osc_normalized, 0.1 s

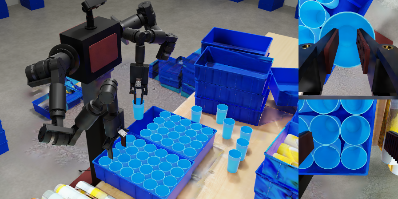R 446 -430 195, 3 1 -100, 2 -100 -1, 86. L 330 -107 232, 4 -14 -99, -87 -49 3, 25. Camera 1207 -1295 1268, -46 68 -56, 83 56 0

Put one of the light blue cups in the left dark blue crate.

[0.000, 0.000, 0.000, 0.000, 0.000, 0.000, -1.00, 0.030, -0.096, 0.029, -0.031, -0.025, -0.041, 0.23]
